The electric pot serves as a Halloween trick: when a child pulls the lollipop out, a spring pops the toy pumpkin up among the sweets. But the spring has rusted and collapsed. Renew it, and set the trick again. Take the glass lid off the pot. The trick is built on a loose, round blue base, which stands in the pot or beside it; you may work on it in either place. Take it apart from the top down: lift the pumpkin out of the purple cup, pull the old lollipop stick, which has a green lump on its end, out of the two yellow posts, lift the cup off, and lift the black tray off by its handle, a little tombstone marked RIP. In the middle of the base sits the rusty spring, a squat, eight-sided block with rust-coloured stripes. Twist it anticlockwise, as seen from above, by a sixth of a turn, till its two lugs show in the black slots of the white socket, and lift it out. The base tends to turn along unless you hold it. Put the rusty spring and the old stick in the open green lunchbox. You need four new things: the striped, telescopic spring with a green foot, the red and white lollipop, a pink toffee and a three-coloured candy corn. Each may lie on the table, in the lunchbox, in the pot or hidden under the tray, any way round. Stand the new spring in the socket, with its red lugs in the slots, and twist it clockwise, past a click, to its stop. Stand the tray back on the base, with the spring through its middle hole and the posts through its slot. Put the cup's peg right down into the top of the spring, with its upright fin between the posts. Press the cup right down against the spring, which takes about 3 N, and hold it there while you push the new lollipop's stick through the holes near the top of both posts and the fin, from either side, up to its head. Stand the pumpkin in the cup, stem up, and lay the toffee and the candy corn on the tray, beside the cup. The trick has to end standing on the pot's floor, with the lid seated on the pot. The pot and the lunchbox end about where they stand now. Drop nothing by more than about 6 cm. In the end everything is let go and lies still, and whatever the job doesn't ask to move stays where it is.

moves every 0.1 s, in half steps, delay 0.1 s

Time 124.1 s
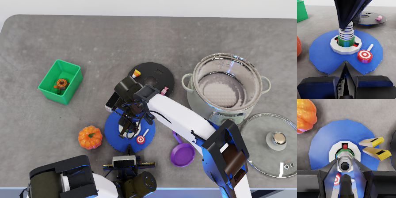C561 R485713345475596513548501588026 L485723328496536593600499504000

R501504498498530499490 L501506498
R502502496499542497490 L501506498
R504502497499544497490 L501506498
R504502497499544497490 L501506498
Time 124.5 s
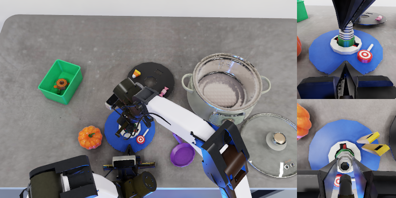C561 R485714345477596517563501577026 L485723328496536593600499504000

R502502496498544499490 L501506498
R504502495498546499490 L501506498
R504502495498546499490 L501506498
R504502495498546499490 L501506498
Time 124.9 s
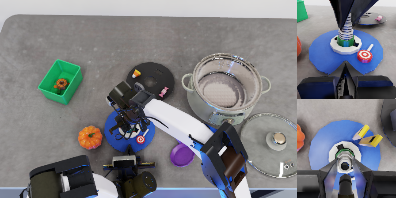C561 R485713346482596523582502557026 L485723328496536593600499504000

R505504494499544497490 L501506498
R505506494499544497490 L501506498
R504508495497544496490 L501506498
R504508495496546498490 L501506498
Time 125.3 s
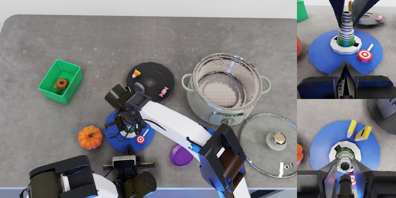C561 R485713345489596527594502533026 L485723328496536593600499504000

R505508494496546498490 L501506498
R503506493499546497490 L501506498
R503508493499544497490 L501506498
R503508493497528496490 L501506498
